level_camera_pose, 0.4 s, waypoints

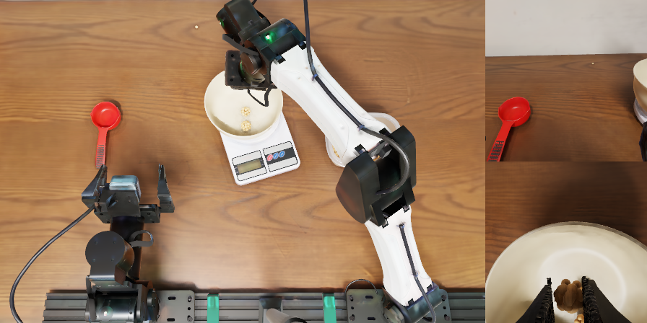R 1 747 425, -17 94 31, 99 17 2, 21. L -205 713 212, -2 14 99, 100 3 2, 97. Camera 883, -1 95 31, 100 1 0
R500687356483594531599517502021 L449678303498514599600503502097

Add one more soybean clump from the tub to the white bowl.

R500705354485596524599515502019 L447679304499519598600503500058
